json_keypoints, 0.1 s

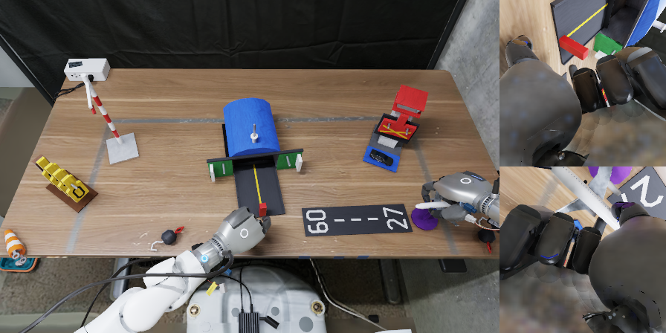R 379 -435 99, 10 -15 -98, -99 -4 -10, 12, tips -75 -152 220, -74 -172 221, -38 -138 130, -17 -140 127, 0 -150 119. L 346 26 53, 60 1 -80, 58 -69 42, 63, tips -64 135 221, -64 211 221, -22 148 125, -2 150 121, 15 159 110. Camera 22 35 869, 53 -1 -85, -2 -100 0
{"right": {"points": [366.4, -417.4, 217.0, 394.6, -434.3, 100.5, 362.9, -435.5, 97.4], "thumb": [-75.3, -152.1, 220.4], "index": [-74.3, -171.6, 221.1], "middle": [-38.4, -137.6, 129.7], "ring": [-16.9, -139.7, 127.2], "little": [-0.3, -149.6, 118.9]}, "left": {"points": [273.8, 24.6, 149.1, 369.9, -2.9, 70.7, 321.4, 55.0, 35.3], "thumb": [-63.5, 134.5, 220.7], "index": [-64.2, 210.8, 220.9], "middle": [-22.1, 148.5, 125.0], "ring": [-1.8, 150.5, 121.3], "little": [15.0, 158.7, 110.4]}}

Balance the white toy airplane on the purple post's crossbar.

{"right": {"points": [366.6, -417.3, 217.2, 389.0, -434.5, 100.1, 369.1, -435.3, 98.2], "thumb": [-75.4, -152.0, 220.5], "index": [-74.2, -171.4, 221.1], "little": [-0.3, -149.7, 118.8]}, "left": {"points": [288.3, 25.6, 140.8, 385.1, -2.8, 62.9, 335.2, 56.7, 26.4], "index": [-64.1, 210.5, 220.9]}}
